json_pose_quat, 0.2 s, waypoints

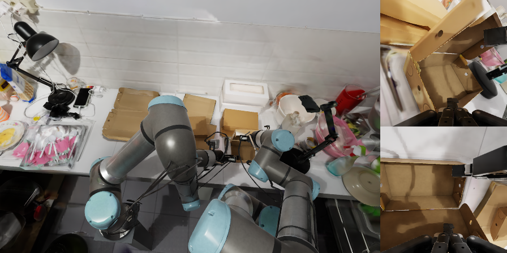R 392 -253 150, 52 17 -84, -9 98 15, 0. L 335 -222 54, 33 -80 -50, -45 -60 66, 0. Camera -165 -1 1015, 57 2 -82, 7 -100 2
{"right": {"position": [0.392, -0.253, 0.150], "rotation": [0.274, -0.021, 0.958, 0.085], "gripper": 0.000}, "left": {"position": [0.335, -0.222, 0.054], "rotation": [0.428, 0.855, -0.134, 0.262], "gripper": 0.000}}

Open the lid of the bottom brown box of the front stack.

{"right": {"position": [0.412, -0.253, 0.155], "rotation": [0.274, -0.020, 0.958, 0.083]}}
